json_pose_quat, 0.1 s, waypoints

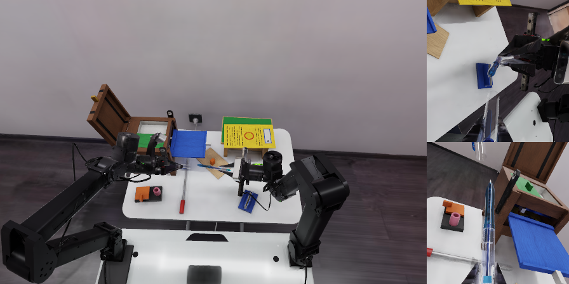R 263 -47 191, 17 98 -12, 91 -10 41, 9. L 227 95 266, 25 -83 -50, -36 -56 75, 10. Camera -185 -49 1007, 57 4 -82, 3 -100 -2
{"right": {"position": [0.263, -0.047, 0.191], "rotation": [0.310, -0.458, -0.593, -0.585], "gripper": 0.009}, "left": {"position": [0.227, 0.095, 0.266], "rotation": [0.456, 0.861, -0.101, 0.200], "gripper": 0.010}}

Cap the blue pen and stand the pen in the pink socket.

{"right": {"position": [0.254, -0.042, 0.197], "rotation": [0.328, -0.450, -0.596, -0.578], "gripper": 0.000}, "left": {"position": [0.228, 0.096, 0.266], "rotation": [0.453, 0.863, -0.099, 0.202], "gripper": 0.000}}
